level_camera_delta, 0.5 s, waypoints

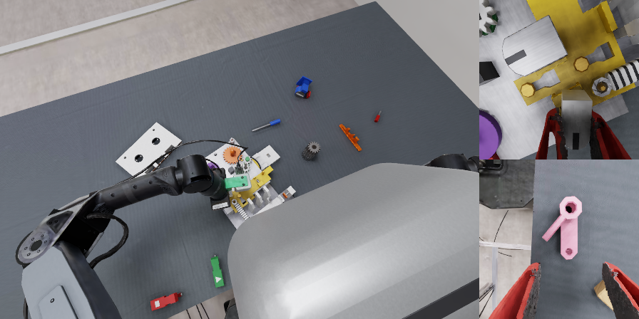R 415 710 136, -23 97 -12, -47 0 88, 44. L -41 684 168, 25 97 6, 18 1 -98, 18. Camera 773, 0 93 38, 100 0 0

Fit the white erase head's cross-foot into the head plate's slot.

R500500500500500500501 L501501504498590501482
